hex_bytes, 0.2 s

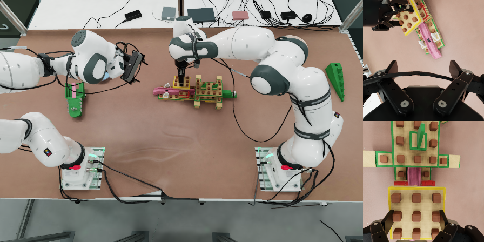R -18 960 695, -2 97 -24, -7 -24 -97, 78. L -208 805 635, 44 86 24, -46 45 -76, 88. Camera 1087, -2 91 42, 100 2 0

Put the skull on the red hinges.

80080080080080080095280080080080080080000F
